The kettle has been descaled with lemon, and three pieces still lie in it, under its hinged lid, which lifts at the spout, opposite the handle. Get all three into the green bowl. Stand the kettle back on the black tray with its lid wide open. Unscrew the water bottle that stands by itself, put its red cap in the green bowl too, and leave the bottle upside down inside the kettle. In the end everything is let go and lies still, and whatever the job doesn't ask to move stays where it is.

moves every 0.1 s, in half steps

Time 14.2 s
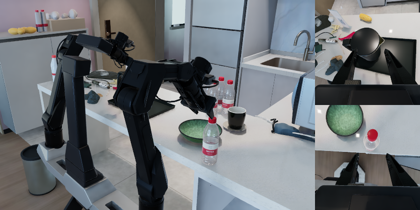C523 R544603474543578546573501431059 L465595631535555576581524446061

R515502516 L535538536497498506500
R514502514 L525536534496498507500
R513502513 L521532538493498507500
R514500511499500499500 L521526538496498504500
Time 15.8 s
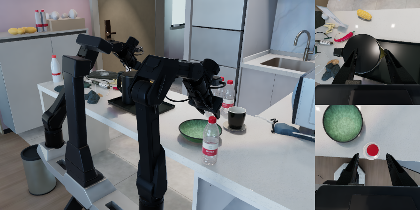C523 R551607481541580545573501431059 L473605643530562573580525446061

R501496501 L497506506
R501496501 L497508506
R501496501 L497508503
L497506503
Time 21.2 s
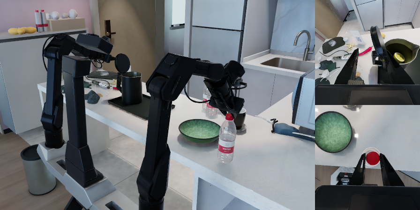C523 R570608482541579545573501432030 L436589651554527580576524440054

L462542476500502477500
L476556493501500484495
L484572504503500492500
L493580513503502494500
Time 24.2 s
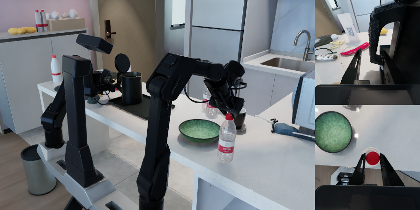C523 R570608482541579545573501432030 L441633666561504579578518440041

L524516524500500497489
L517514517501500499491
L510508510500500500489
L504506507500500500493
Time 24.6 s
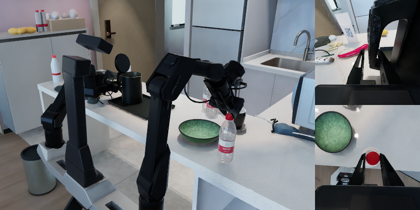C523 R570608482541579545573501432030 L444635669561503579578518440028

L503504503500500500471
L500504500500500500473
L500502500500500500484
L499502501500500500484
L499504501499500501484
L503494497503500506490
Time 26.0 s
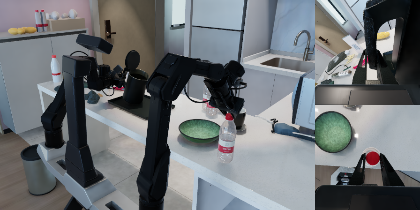C523 R570608482541579545573501432030 L454621663558504581565559451017

L553442456522504526490
L553442456521506524490
L551440458521506521490
L544432465518506518490
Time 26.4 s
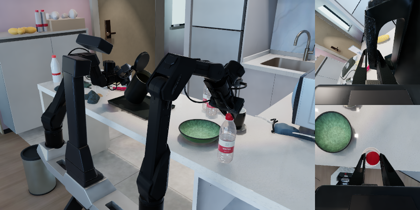C523 R570608482541579545573501432030 L462614656558505581551575458017

L537424469517504514490
L531412472518502513490
L530398473521502510490
L517406483518502499490
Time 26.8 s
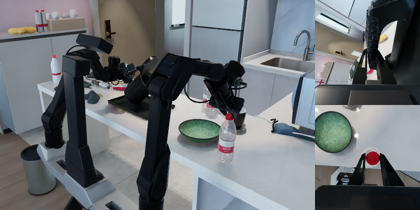C523 R570608482541579545573501432030 L468611651559513580536584460017

L507412493518500487490
L501416499518500485490
L499418499517500483490
L499418499517500483490
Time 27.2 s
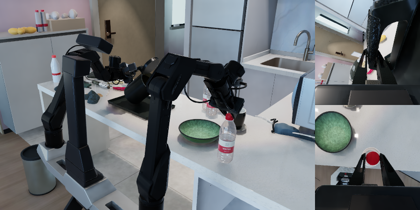C523 R570608482541579545573501432030 L469611651559514580535585460017

L500418500517500483490
L500422500516500485490
L499440499513500487490
L499466499507500493490
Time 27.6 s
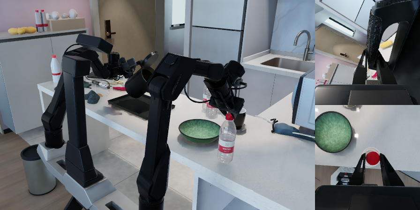C523 R570608482541579545573501432030 L469601650559504580541585466017

L500494500
L500506500
L500506500
L500506500
L500504500
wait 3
L510498490501502501490
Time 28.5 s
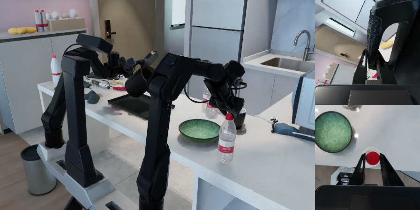C523 R570608482541579545573501432030 L469600650559503581541585466017

L518494482503504503490
L534486463506508506490
L550480448508512506490
L555474439510514504490
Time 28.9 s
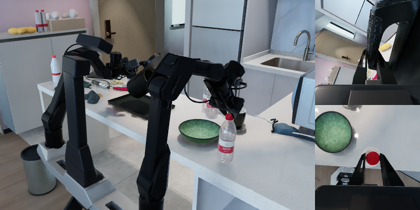C523 R570608482541579545573501432030 L475600644562504578536588467017

L555470439510512504490
L553472442511512506490
L554472444511512506490
L554472444511512503490
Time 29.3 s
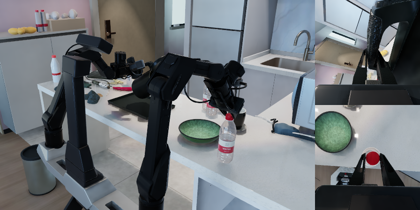C523 R570608482541579545573501432030 L485597634568502573529591470017

L554470441511512503490
L554472441513512504490
L553474442513512504490
L554476444510512504490
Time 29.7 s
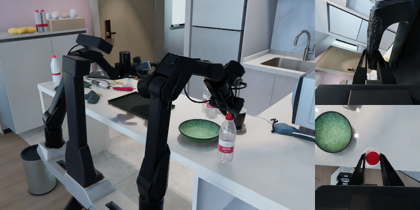C523 R570608482541579545573501432030 L495594623573500568523594475017

L554480444510512504490
L555486442511512506490
L555488442510512507490
L558490442510512507490
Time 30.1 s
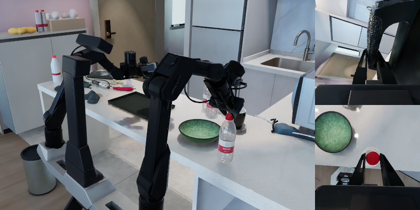C523 R570608482541579545573501432030 L505592613578500563517596479017

L557488441511512506490
L555488442511512506490
L555492442510512507490
L555494442510512507490
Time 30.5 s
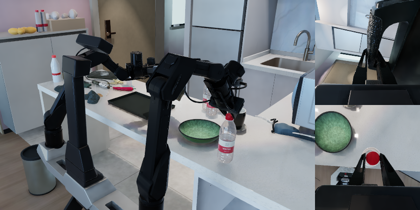C523 R570608482541579545573501432030 L515591603582500557511598484017

L555494442511512506490
L555494442511512506490
L555496442511512506490
L557498441511512506490
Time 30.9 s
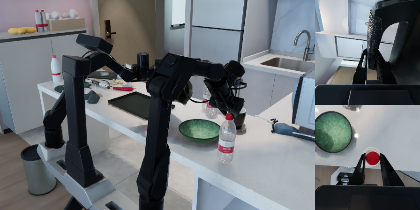C523 R570608482541579545573501432030 L525591592586500551506599490017

L555500439510512507490
L551500444510512507490
L543500452508510506490
L534498463508508503490
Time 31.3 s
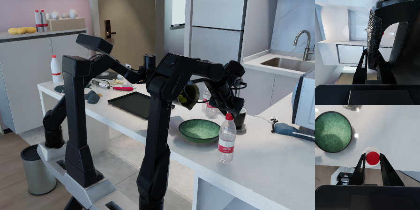C523 R570608482541579545573501432030 L534592583589502545501600494017

L520496477507506501490
L517494483506504503490
L517494480506504503490
L517490480507504501490
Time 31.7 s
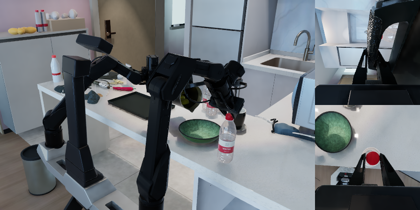C523 R570608482541579545573501432030 L537593580590502543499600496017

L514490477506504500490
L513492482506504500490
L513492485506504500490
L511492486506504503490
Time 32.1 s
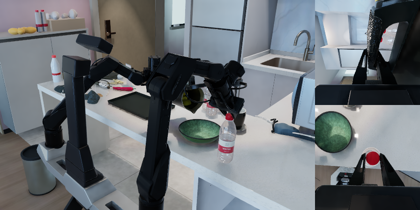C523 R570608482541579545573501432030 L540593578591502542499600497017

L511490483506504503490
L507488487
L503488492
L500488494
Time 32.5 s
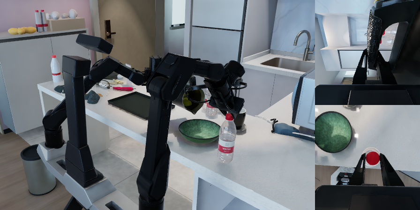C523 R570608482541579545573501432030 L541593576591503541498600498017

L500488494
L500488494
L500488494
L499488496
L500490497
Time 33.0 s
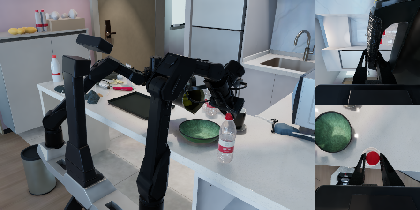C523 R570608482541579545573501432030 L541593576591503540497600499017

L500490497
L499492499
hold
hold
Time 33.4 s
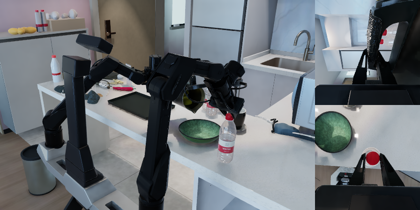C523 R570608482541579545573501432030 L541592576592502540498600499017

hold
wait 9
L504502493504500501490
L507504484510500504490
L514506472517500506490
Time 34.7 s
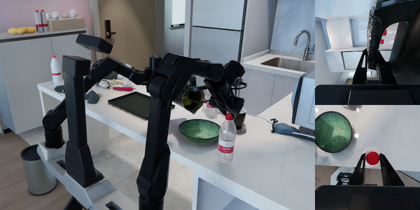C523 R570608482541579545573501432030 L541592574592502540496600505017

L521508462521500507490
L523508458523500509490
L524510456524500510490
L523512455524500510490
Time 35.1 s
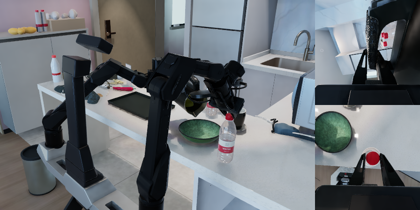C523 R570608482541579545573501432030 L545592566592501540489597522017

L521514456524500510490
L520514458524500510490
L520514458524500510490
L520512455524500510490
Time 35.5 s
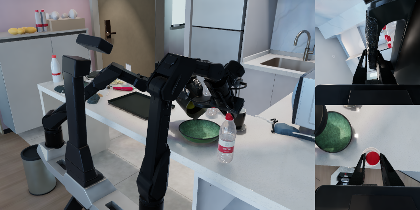C523 R570608482541579545573501432030 L548594559592500540483591539017

L519512453525500511490
L517510452525500511490
L516510453525500511490
L512510455525500511490
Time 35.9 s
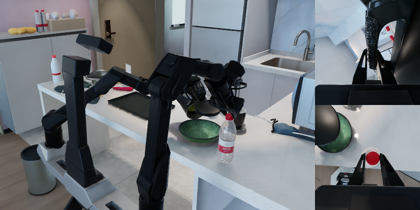C523 R570608482541579545573501432030 L551594550592498540478581555017

L507512456524500513490
L504512467516500510490
L503510477510500507490
L499508499503500503490
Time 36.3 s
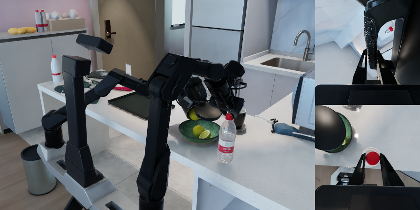C523 R570608482541579545573501432030 L551593544592498539475575562017

L496508516494498500490
L488504540482498496490
L480496559475496491490
L473488575472494489490
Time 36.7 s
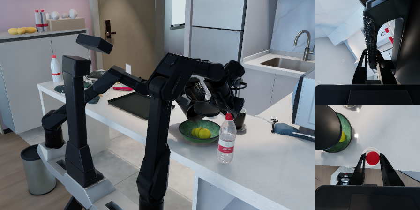C523 R570608482541579545573501432030 L549594551592500540479585549017

L470482580470494487490
L471478576469494486490
L471480573469494486490
L473482566472496486490
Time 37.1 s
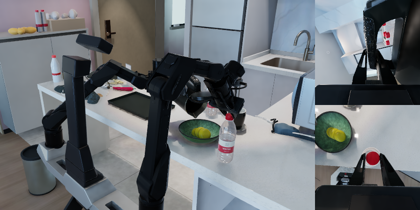C523 R570608482541579545573501432030 L544591565590500543487596526017

L476486558475496489490
L480490548480496491490
L489494528490498496490
L491496523492498497490
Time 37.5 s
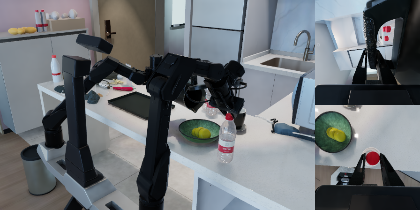C523 R570608482541579545573501432030 L541589573589500545493599514017

L493500521489498497490
L493500521489498497490
L493500518492498497490
L493502521493498499490
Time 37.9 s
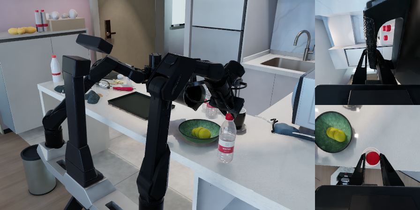C523 R570608482541579545573501432030 L540588576589501545495600508017

L494502520493498499490
L494500517492498497490
L494500517492500497490
L496500510
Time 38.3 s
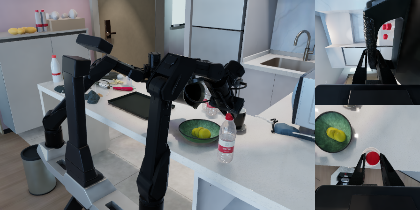C523 R570608482541579545573501432030 L539588578589501546497600503017

L497502508
L499504504
L500506503
L500506503
L500506503
L500506503
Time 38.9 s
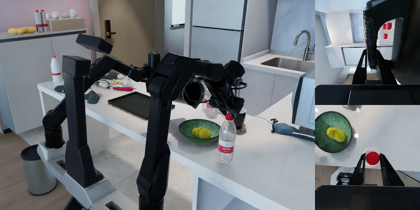C523 R570608482541579545573501432030 L538588579589501546497600503017

L500504500
hold
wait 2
L490500510496498499490
L480500520493496496490
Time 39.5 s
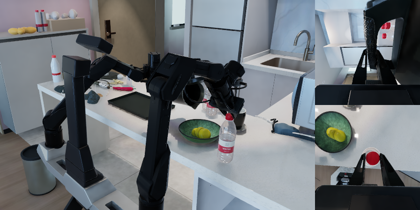C523 R570608482541579545573501432030 L538589580589503546497600500017

L462496538489494491490
L447488552485494487490
L440486559483492486490
L439484558482492484490
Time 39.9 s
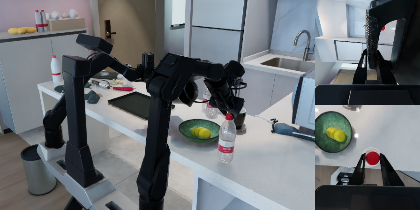C523 R570608482541579545573501432030 L529591589587503550503599488017

L440488553482492484490
L443494551483494486490
L443500551485494487490
L443504551483494486490
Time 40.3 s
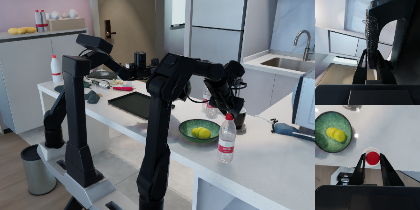C523 R570608482541579545573501432030 L518592599585503553512596475017

L443510553483492486490
L445512552485492487490
L446516551485494487490
L446518551482494487490
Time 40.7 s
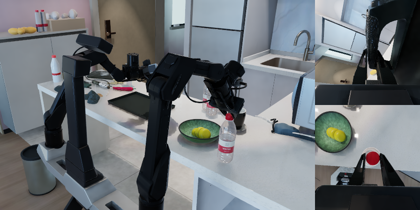C523 R570608482541579545573501432030 L508596608583503556521591464017

L447522552482492487490
L449524551485492487490
L450528549485494487490
L450532549483494489490
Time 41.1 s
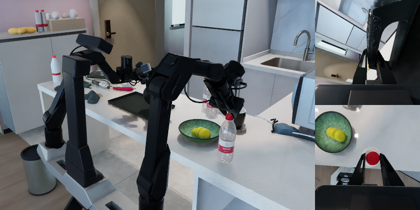C523 R570608482541579545573501432030 L498601617580504559530584455017

L453538549482494487490
L457540551482496487490
L463548551480498486490
L463556551479498487490
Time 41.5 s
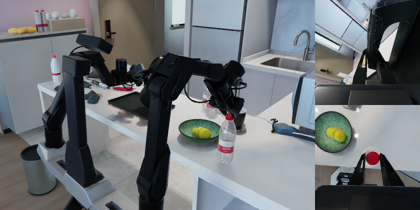C523 R570608482541579545573501432030 L490607626580503560538575445017

L464562552479498487490
L464564552476498487490
L466566551473498484490
L466568548472498483490
